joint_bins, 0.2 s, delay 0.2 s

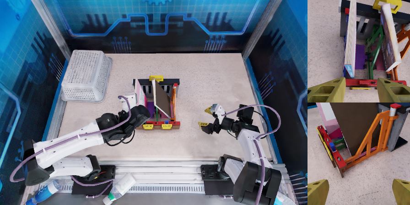R joints -17 57 25 -27 -64 -56, 228 -219 150, 48 79 -37, 85 -52 0, 69. L joints -62 67 59 -44 -37 -56, 224 91 237, 75 -15 -64, 1 -97 23, 34. Camera -151 12 970, 49 1 -87, 0 -100 -1

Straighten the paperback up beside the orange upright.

128 128 128 128 128 128 192 126 151 115 179 112 138 94
